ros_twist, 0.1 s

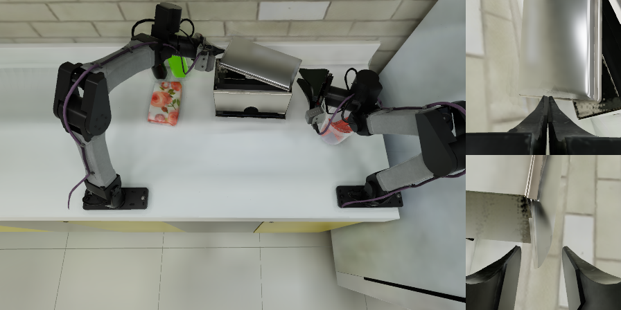R 340 -184 160, 40 91 -13, 7 11 99, 43. L 434 62 175, 9 -93 -36, -61 24 -76, 0. Camera -158 25 878, 33 0 -94, -1 -100 -1

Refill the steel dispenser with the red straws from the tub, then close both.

right_twist: {linear: {x: 0.011, y: -0.004, z: -0.004}, angular: {x: -0.01, y: -0.01, z: -0.03}}
right_gripper: {position: 0.043}
left_twist: {linear: {x: -0.015, y: -0.037, z: 0.004}, angular: {x: 0.00, y: 0.00, z: 0.00}}
left_gripper: {position: 0.000}
